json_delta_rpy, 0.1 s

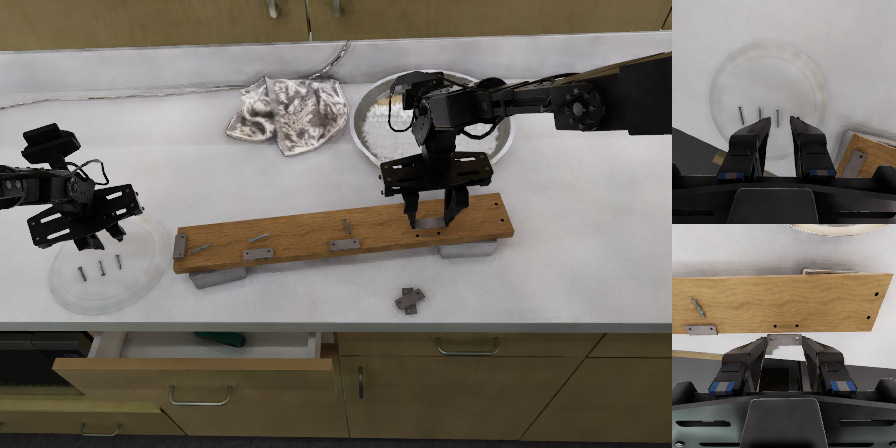R 456 -185 102, -1 1 -100, -3 -100 -1, 45. L 528 325 68, 34 11 -93, 30 -95 0, 25. Camera -6 -18 715, 61 -3 -79, -13 -99 -6

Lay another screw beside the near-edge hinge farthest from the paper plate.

{"right": {"position": {"x": 0.0, "y": 0.3, "z": 0.2}, "grip": 0.53}, "left": {"position": {"x": 0.1, "y": 0.3, "z": -2.9}, "grip": 0.39}}
